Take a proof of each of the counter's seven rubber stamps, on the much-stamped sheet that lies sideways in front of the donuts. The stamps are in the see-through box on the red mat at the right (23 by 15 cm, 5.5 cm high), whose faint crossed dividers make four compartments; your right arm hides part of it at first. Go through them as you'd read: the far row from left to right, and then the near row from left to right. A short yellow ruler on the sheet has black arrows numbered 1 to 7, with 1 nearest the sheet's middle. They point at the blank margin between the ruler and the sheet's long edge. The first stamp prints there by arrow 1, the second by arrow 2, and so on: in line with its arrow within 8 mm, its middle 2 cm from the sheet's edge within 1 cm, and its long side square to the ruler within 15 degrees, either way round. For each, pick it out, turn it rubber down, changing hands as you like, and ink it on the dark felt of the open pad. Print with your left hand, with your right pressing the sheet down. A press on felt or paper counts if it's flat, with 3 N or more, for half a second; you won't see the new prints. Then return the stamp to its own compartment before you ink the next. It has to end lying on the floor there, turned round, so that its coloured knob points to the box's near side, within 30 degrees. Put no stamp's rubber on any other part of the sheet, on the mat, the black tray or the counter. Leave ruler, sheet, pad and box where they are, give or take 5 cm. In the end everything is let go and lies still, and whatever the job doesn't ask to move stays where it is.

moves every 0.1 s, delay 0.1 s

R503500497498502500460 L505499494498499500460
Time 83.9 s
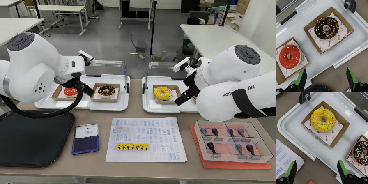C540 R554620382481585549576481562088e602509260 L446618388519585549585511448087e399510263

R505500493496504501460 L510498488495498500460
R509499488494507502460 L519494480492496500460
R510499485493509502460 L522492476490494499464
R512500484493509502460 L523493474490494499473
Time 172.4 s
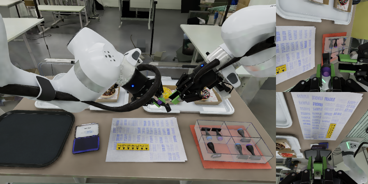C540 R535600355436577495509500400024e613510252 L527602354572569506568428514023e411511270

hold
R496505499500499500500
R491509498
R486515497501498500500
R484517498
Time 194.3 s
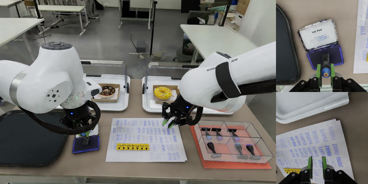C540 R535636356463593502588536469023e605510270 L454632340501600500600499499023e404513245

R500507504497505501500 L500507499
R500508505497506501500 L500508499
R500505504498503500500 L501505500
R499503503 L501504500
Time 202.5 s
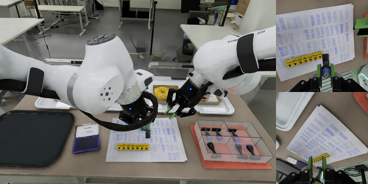C540 R535620356452587494558527423023e611509264 L513618340536593506593464492023e411511262

R500476498489515505500 L518481518502503484490
R500476497489515504500 L519482519502503484490
R500476498489515505500 L519481519503503484490
R499476498490515505500 L518481518503503484490
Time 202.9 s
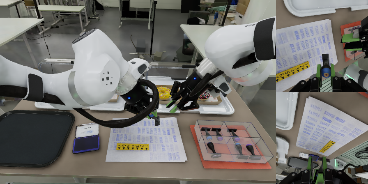C540 R535611356444583493536516408023e614510260 L520610347556582508583445487023e410510266

R499477498490515505500 L517482517502503485490
R499476497490514504500 L515485515502502487490
R499483497492510503500 L510491510501501492490
R499489498495506502500 L505496504501501496490
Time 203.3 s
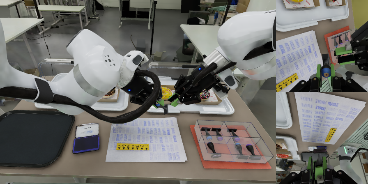C540 R535602355438578494515504401023e617511255 L526603354571570508570431483023e410511270

R499493499497505502500 L503499501
R500494499499502501500 L502498501
R500497498 L502499501
hold
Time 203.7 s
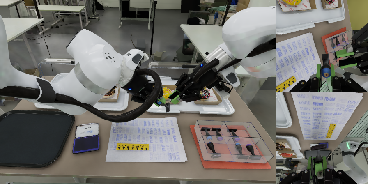C540 R535600355436577494509500400023e618511254 L527602355572568508569430481023e411511271

hold
hold
hold
R497503500
R493508499500501501500
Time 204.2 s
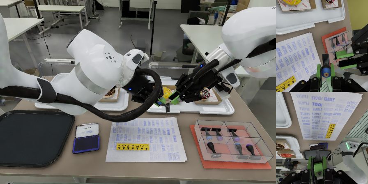C540 R535600355436577494509500400023e618511254 L527602355573568508569430482023e411511271

R488514499
R485517499
R489512500
R494507501
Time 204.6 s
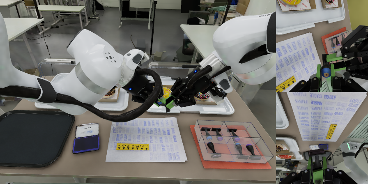C540 R530605354436577494509500400023e616510256 L527602355573568508569429482023e411511271

R498501500
hold
hold
hold
R499501500500500500476
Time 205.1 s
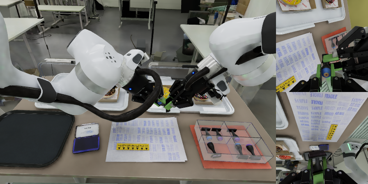C540 R530606354436576494509500400023e615510257 L527602355573568508569430482023e411511271

R500501500500500500476
R500500500500500500480
R500500500500500500486
R500500500500500500486 L500500500500500500515
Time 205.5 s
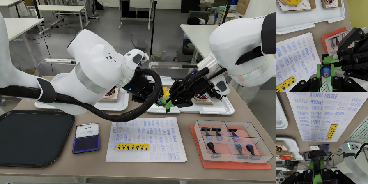C540 R529606354436576495509500400014e615510257 L527602355573568508569429482023e411511271

R500500500500500500486 L500500500500500500515
L497498500500500500515
L494495499500500500508
L486487497
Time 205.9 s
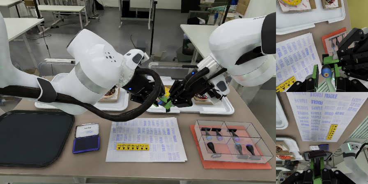C540 R529606354436576495509500400014e615510257 L527602355573568508568429482037e410511270

R501500500 L478481496
R509502500501496498490 L482485495498504499500
R517504500502492496490 L490493494497508498500
R528506499502488494490 L500500496496514497500
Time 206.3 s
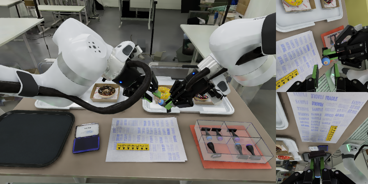C540 R531607354437578493512501401014e615510257 L520596353574568504567428480037e406510265

R533507500503485493490 L502500497496517496500
R523505500502490495490 L502500499497511497500
R523504500502490495490 L502501499497510497500
R529506498504486493490 L504500492497515496500
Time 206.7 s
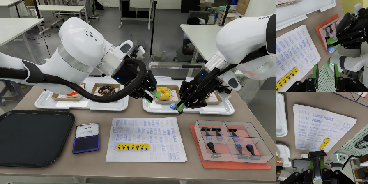C540 R542609354445583486530504405014e615510258 L521596352576564487559424472037e408510271

R526505500502490494490 L502499497497512497500
R525504500502490495490 L500501502497511497500
R528507498503486493490 L503500492497515496500
R525505500502491494490 L503499495497511497500
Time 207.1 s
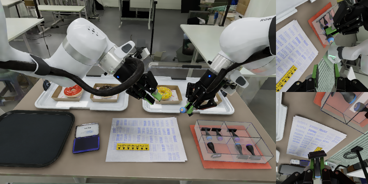C540 R553612353456588482547505412014e615510258 L522596349574560470550420465037e410511278

R525504500502490495490 L501501502497509497500
R529507498504485493490 L502498495498511497500
R525505499502490494490 L502499497498508498500
R525504500502491495490 L500500503499503499500
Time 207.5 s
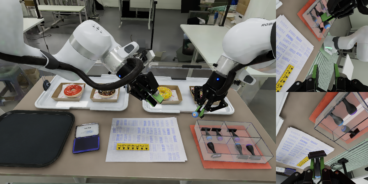C540 R564615352467592479561504421014e615510258 L522596348571555456541417462037e412513285

R530506499504486493490 L500499498
R526505500503490494490 L500499497500502499500
R524504498502490495490
R530505498503486493490
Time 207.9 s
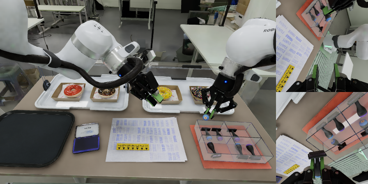C540 R574617352478595479573502432014e615510258 L522596348570555454539417461037e413514287

R526505499503491494490
R525505498503491495490
R530506498504486494490
R525505499503490495490
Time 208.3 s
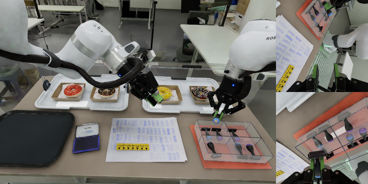C540 R585620352490597480584498446014e616510256 L522596348570554454539417461037e413514287

R524505499503490495490
R530506499504486493490
R525506499503491494490
R525505498503491495490
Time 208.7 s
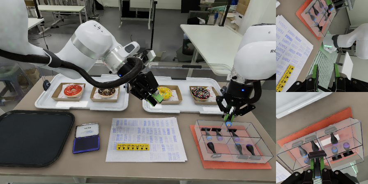C540 R596622351501599483592492461014e617511254 L522596348570554454539417461037e413514287

R530505500504486493490
R525505499503490495490
R522505498503491496490
R523504500503490494490
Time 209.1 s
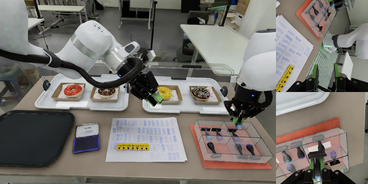C540 R606624351511599488596487476014e618511250 L522596348570554454539417461037e413514287

R526506500504491494490
R515503498502494497490
R511501499502495498490
R511501500501495497490
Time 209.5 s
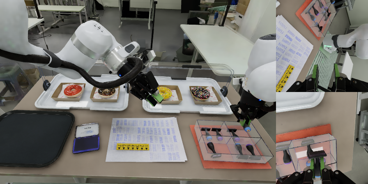C540 R613626351518598493597481486014e619512247 L522596348570554454539417461037e413514287

R513503500502495497490
R511502500502496498490
R509501499502497498490
R509501499501497498490
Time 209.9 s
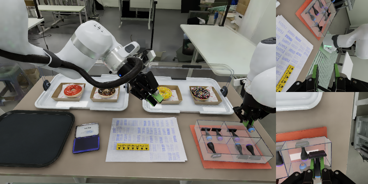C540 R617627351522598497597478493014e619512246 L522596348570554454539417461037e413514287

R507501500
R507501500501498499490
R508501500501497499490
R506501499
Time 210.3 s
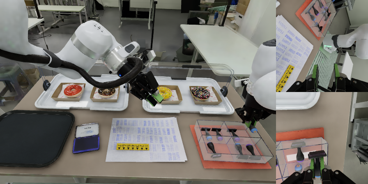C540 R620628351523597498597476496014e619513245 L522596348570554454539417461037e413514287

R503500499
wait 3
R501504500
R501509500500501499490
R501521501
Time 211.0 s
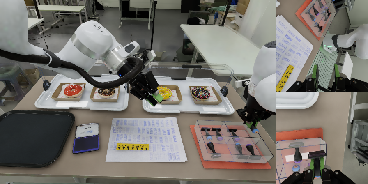C540 R621629351524597499597476497014e619513245 L522596348570554454539417461037e413514287

R501529502
R501530501
R501525501
R501516501
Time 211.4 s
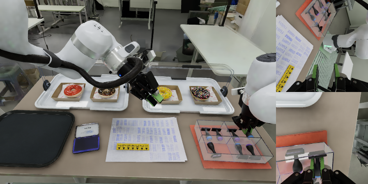C540 R620639350524597499597476497014e616511252 L522596348570554454539417461037e413514287

R501511501
R501505501
R501502501
R502501501
